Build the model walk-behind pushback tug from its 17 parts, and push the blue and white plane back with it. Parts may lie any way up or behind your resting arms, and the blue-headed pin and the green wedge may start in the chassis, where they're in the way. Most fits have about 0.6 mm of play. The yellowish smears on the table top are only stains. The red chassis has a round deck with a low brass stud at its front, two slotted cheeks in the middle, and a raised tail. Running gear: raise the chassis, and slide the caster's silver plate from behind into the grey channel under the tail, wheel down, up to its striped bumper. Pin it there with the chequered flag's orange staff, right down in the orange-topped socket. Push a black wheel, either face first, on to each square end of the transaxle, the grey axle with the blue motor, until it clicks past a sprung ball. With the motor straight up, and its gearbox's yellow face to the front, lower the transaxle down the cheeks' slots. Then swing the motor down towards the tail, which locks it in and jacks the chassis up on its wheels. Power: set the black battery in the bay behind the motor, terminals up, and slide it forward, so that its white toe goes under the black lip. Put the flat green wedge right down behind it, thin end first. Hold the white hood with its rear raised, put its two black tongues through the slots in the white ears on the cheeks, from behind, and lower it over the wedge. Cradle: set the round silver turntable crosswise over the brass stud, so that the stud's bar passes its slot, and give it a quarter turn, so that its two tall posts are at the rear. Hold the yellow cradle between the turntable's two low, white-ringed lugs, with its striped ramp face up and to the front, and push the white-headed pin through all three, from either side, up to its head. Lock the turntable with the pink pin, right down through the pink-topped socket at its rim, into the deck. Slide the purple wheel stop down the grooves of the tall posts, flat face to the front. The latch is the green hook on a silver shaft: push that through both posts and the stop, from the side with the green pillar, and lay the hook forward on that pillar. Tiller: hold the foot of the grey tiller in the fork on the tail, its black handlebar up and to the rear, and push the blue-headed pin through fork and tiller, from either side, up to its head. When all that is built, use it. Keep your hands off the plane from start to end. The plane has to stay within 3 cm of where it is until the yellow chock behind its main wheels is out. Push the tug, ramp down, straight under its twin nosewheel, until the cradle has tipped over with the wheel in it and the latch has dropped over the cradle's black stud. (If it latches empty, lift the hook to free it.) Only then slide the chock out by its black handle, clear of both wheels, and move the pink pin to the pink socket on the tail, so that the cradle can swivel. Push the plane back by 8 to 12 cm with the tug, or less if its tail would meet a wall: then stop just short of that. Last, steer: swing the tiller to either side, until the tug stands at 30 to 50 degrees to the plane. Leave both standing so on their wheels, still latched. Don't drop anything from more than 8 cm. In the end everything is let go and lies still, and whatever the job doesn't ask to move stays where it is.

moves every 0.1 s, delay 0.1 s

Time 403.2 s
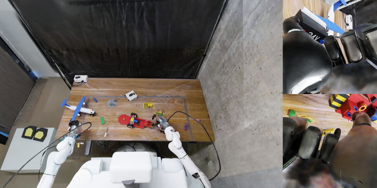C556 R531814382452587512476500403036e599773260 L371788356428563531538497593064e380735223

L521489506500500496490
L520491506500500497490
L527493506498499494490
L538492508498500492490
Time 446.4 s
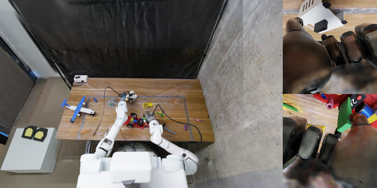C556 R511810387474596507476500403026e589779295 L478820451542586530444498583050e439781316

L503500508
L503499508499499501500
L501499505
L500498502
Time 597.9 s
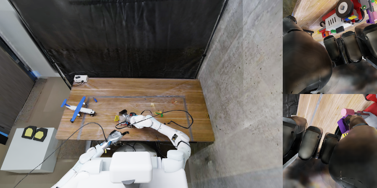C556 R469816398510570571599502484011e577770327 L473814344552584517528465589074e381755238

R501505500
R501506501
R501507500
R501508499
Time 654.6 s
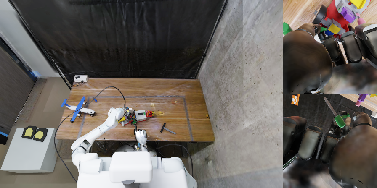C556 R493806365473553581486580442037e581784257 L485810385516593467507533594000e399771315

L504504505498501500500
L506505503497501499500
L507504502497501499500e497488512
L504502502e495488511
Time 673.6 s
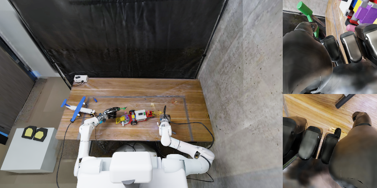C556 R553815380512599499465503406037e609759296 L456800406596474512515582556003e405786283

R513522493496504496500
R512522494497504497500
R515527495497505496500e490517491
R519534492495506494500e487520489
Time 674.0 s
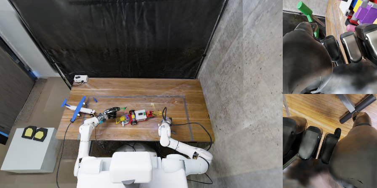C556 R560825378518598493459501409037e607762295 L456800406596474512515582556003e405786283

R511524492496504497500
R504511495
hold
L502495493506501505500
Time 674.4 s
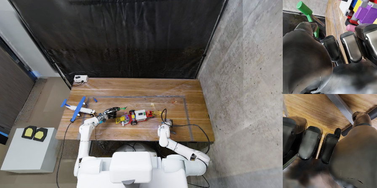C556 R563832377521597489455500411037e604767292 L456800406596474512515582556003e405786282

L505490485511502511500
L508490479513503514500
Re496507492 L508495478513503515500
Re495508491 L509500477513503515500
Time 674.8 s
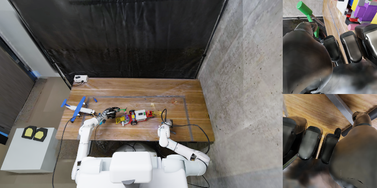C556 R563832377522597489455500411037e604767292 L457797401599488508504574567003e403785276

R500501498 L509501477512503514500
L510503477512503514500
L510505477513503514500
L510507476512504514500
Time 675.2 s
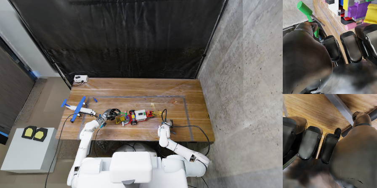C556 R563832376521597488455499411037e603768290 L460797394600509504491561579003e399783267

Re495507494 L510508476512504514500
Re495507493 L509509477512503514500
L510510476512503514500
L510512476512504514500
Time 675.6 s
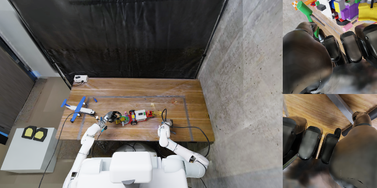C556 R563832377521597489455500411037e602770288 L462800386596529504483543589003e396780259

L511513476512504514500
L510515476512504513500
L511516475512504513500
L510520476512503513500
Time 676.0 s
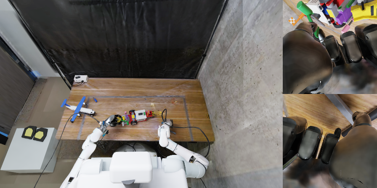C556 R563832376521597489455499411037e602770288 L465805379587548507480522595003e394776251

Re496505496 L511521475511503513500
Re496505495 L510524481508503510500
L508523487506503507500
L504521493504502505500
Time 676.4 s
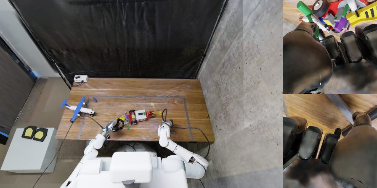C556 R563832377521597489455500411037e602771287 L468813372578561513481504598003e393773246

L503515495503501503500
L503511499
L502509502
L501507504e498502508
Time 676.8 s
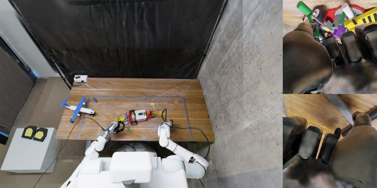C556 R563832376521597489455499411037e602771287 L468819371576564514482500598003e393773246

L501505505
L501506504
L501506504
L501506504
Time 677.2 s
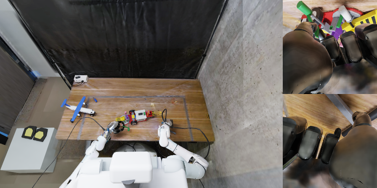C556 R563832376521597489455499411037e601771287 L468822373576564514482500598003e392774248

L502503503
L502500501
L502498500
L502498500
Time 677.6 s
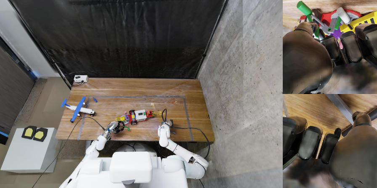C556 R563832376521597489455499411037e601771287 L468823373576564514482500598003e393775249

L502498500
L502498500
L502499500
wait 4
L500500502500496500500
L499500503500492499500
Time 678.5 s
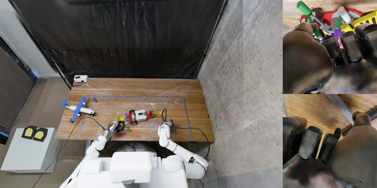C556 R563832376521597489455499411037e601771287 L468823374576564515481500598003e393775249

L501500502499490498500
L501501501499490498500
L502500500499494499500
L501501498
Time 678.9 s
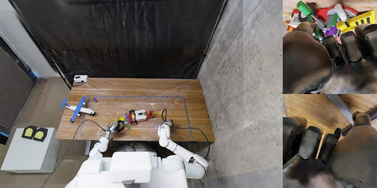C556 R563832376521597489455499411037e601771287 L468823375574563524469500595003e398777245

hold
hold
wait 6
L500500501500499501500
L500501501500498501500
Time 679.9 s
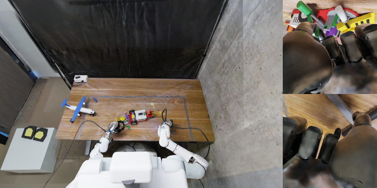C556 R563832376521597489455499411037e601771287 L468823375574563525468501595003e399777245

L501500502
L501500503
L500500505
L499501505
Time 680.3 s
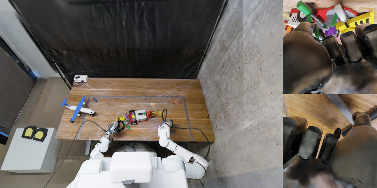C556 R563832376521597489455499411037e601771287 L468823376573563526467501594003e399777245

L499501505
L499501506
L499500507
L499501508
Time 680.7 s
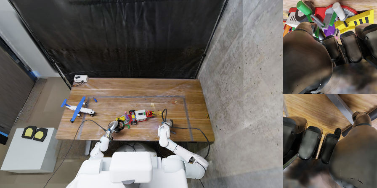C556 R563832376521597489455499411037e601771287 L467823377573563526467501594003e399778246

L499501505
L500501503
hold
hold
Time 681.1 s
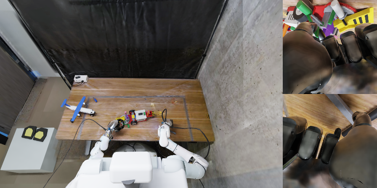C556 R563832376521597489455499411037e601771287 L467823379573563526467500594003e399778247

hold
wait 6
L500500503500498501500
L500500506500497501500
L501499504
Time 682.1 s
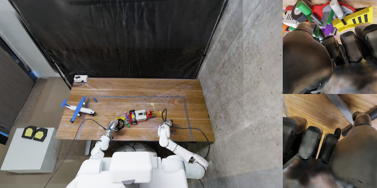C556 R563832376521597489455499411037e601771287 L467823380572564527465500594003e400779248

L500499505
L499499506
L499499506
L499499507
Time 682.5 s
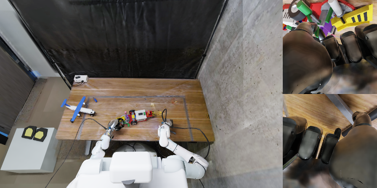C556 R563832376521597489455499411037e601771287 L467823382572564528464500593003e401780249

L499500508
L499500506
L500499506
L500499507
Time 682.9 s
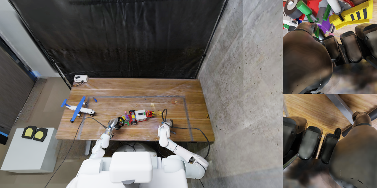C556 R563832376521597489455499411037e601771287 L466823384572564528464500593003e401781251

L499500506
L499500506
L499500507
L499500506
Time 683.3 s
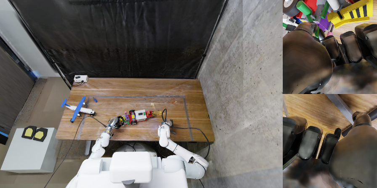C556 R563832376521597489455499411037e601771287 L466823387572564528464500593003e401781253

L499500506
L499500507
L499500506
L500500506
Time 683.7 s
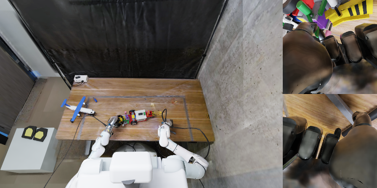C556 R563832376521597489455499411037e601771287 L465823389572564528464500593003e401782255

L499500507
L498500507
L498500504
hold
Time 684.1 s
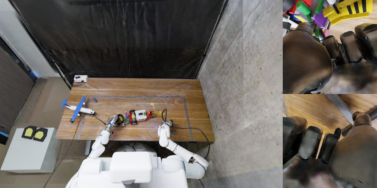C556 R563832376521597489455499411037e601771287 L465823391572564528464500593002e401783257

hold
hold
L498502500501499495500
L496504500501499489500
L494506500502500486500
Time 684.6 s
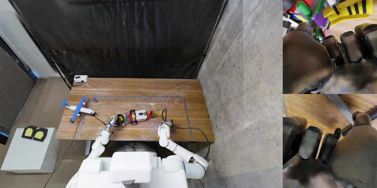C556 R563832376521597489455499411037e601771287 L465824391575560528464502593002e402783257

L493506500502500486500
L493506501502500486500
L494506501502499486500
L495504502502499492500
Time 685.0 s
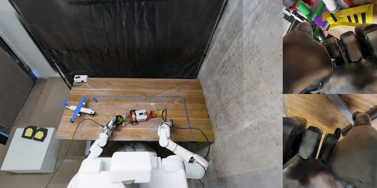C556 R563832376521597489455499411037e601771287 L464826391586542529465506593002e403784258

L498502501
hold
hold
hold
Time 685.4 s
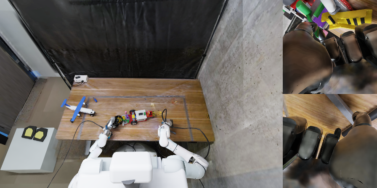C556 R563832376521597489455499411037e601771287 L463827391587538530465506593002e404785259

L500500501500500500530
L500500501500500500530
L500499500500500500519
hold
hold
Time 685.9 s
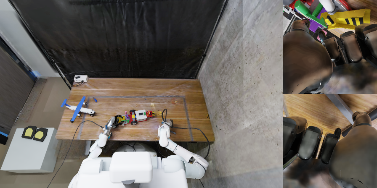C556 R563832376521597489455499411037e601771287 L463827391587538531465507593027e404785259

hold
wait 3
L499497500
L498494500
L495488499
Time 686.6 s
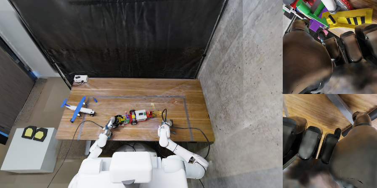C556 R563832376521597489455499411037e601771287 L463826391587538530465507593028e404784258

L493485498
L488479501500501503500
L483476503501502506500
L478483512503504512500
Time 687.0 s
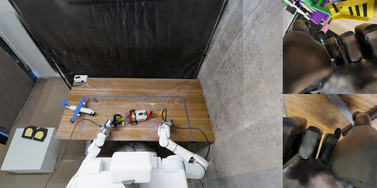C556 R563832376521597489455499411037e601771287 L460820391587540529466506594028e401782257

L478495518503505517500
L477500523503505519500
L478499524503505519500
L478500524503506519500
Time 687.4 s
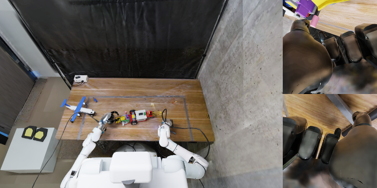C556 R563832376521597489455499411037e601771287 L452819396578558524472497596028e393779262

L478500524503506518500
L478500524503506518500
L479501523503506518500
L480500523503506519500
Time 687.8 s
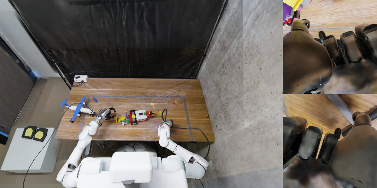C556 R563832376521597489455500411037e601771287 L443820404562576520482488598028e387774272

L480500523503506519500
L480500524503505518500
L480501523502505518500
L481501522502506518500
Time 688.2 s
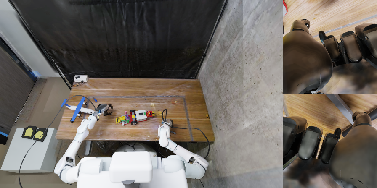C556 R563832376521597489455500411037e601771287 L434821412541589519493483598028e382770282

L481500523503506518500
L480500524503506518500
L481500523502506518500
L480500523502506518500
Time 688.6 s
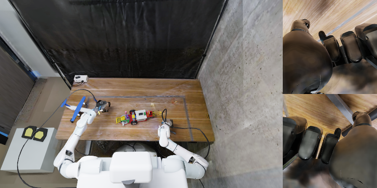C556 R563832376521597489455499411037e601771287 L426823420519597518506480598028e381765292

L481500523503506518500
L481501523503506518500
L481501522502506518500
L481501522502506518500
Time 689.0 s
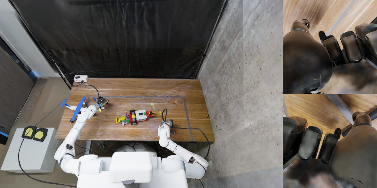C556 R563832376521597489455499411037e601771287 L418824428494598520520481596028e381762301

L481500523502506518500
L483501523502506518500
L483501523502506518500
L483501522502506517500
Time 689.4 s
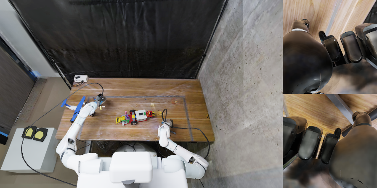C556 R563832376521597489455499411037e601771287 L409826436470593524532486594028e382759309

L483501522502506517500
L491500514502504510500
L493500512501503509500
L490502512501504511500
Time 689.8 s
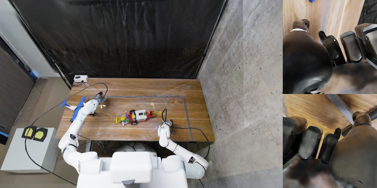C556 R563832376521597489455499411037e601771287 L403826443454584528540491591028e385757315

L490502513501504510500
L495501508501502505500
L496501506500501505500
L495501507501502506500
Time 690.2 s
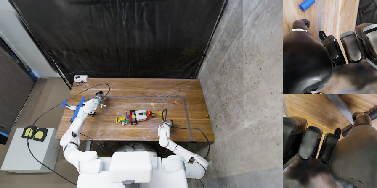C556 R563832376521597489455499411037e601771287 L399827446446578531544495589028e386756319

L496500507501502506500
L496501506500502505500
L496501506500502504500
L495501506500502504500
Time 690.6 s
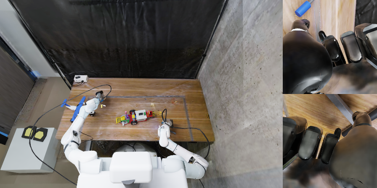C556 R563832376521597489455499411037e601771287 L397827449441574533547498588028e388755321

L496501505501501505500
L499500503500501503500
hold
hold
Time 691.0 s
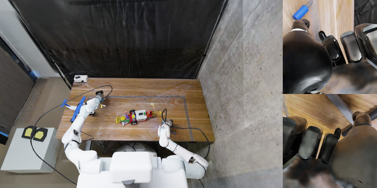C556 R563832376521597489455499411037e601771287 L395828450438570534548500588028e388755322

hold
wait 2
L491509501
L482517502
L482515500
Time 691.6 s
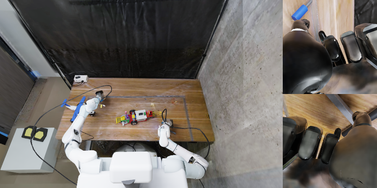C556 R563832376521597489455499411037e601771287 L394829451438571535549500587028e389755323

L486513500
L490512502
L488513500
L492508500
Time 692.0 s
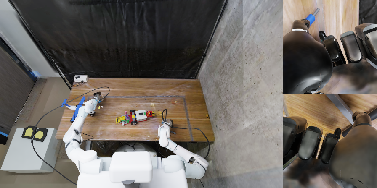C556 R563832376521597489455499411037e601771287 L388835451438571534549501587028e390755324

L496507501
L498507501
L499508500
L498505500
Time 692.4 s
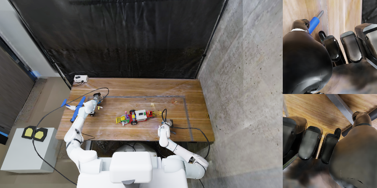C556 R563832376521597489455499411037e601771287 L387838451438571534549501587028e391756324

L499506500
L499506501
L500507501
L500506501
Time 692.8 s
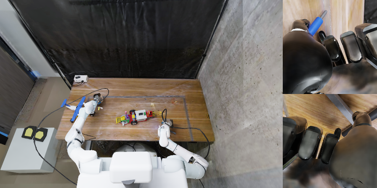C556 R563832376521597489455499411037e601771287 L386841451438571534549501587028e393757325

L500503500
hold
hold
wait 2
L499500500501499500471
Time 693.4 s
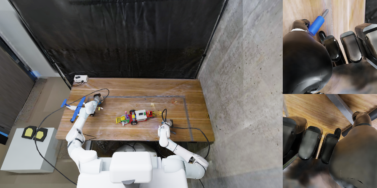C556 R563832376521597489455499411037e601771287 L387842451438571534549501587028e393757325

L499500500501499500471
L499500500500500499490
L499499500500500499490
L499499500500500500490
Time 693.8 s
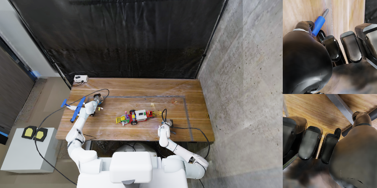C556 R563832376521597489455499411037e601771287 L387842451438571534548500588012e393757325

hold
hold
hold
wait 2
R502508500500500500488
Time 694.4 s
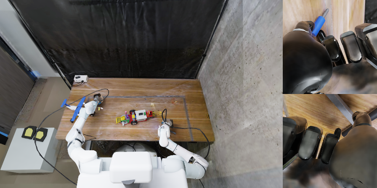C556 R563832376521597489455499411037e601771287 L387842451438571534548500588012e393757325

R504513499500500499488
R505515497499500499495
R503513496
R503511497
